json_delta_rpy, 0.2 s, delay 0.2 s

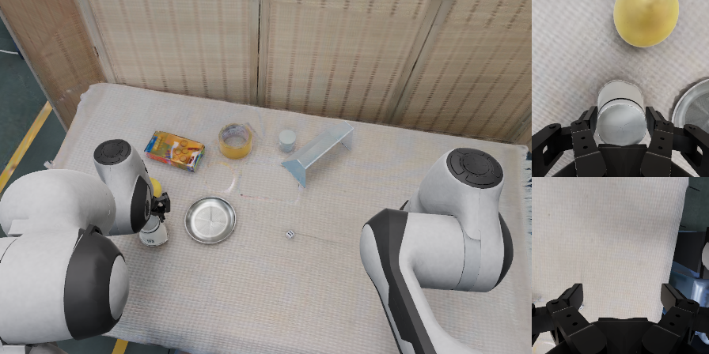R 336 -253 314, 0 -1 -100, -100 0 0, 85. L 458 308 76, 0 0 -100, 51 -86 0, 53. Camera 27 -3 1116, 49 2 -87, 8 -100 2

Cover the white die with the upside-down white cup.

{"left": {"position": {"x": 1.9, "y": -13.7, "z": 12.7}}}
